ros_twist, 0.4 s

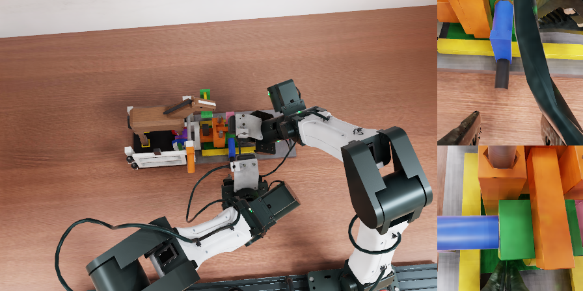R 368 -33 33, 12 64 -76, 99 -6 11, 0. L 260 -17 61, 71 3 -71, 4 -100 -1, 41. Camera 49 61 910, 33 -4 -94, -8 -100 1

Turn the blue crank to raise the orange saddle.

right_twist: {linear: {x: -0.015, y: -0.089, z: 0.071}, angular: {x: 0.03, y: 0.03, z: -0.08}}
right_gripper: {position: 0.000}
left_twist: {linear: {x: 0.000, y: 0.000, z: 0.000}, angular: {x: 0.00, y: 0.00, z: 0.00}}
left_gripper: {position: 0.041}
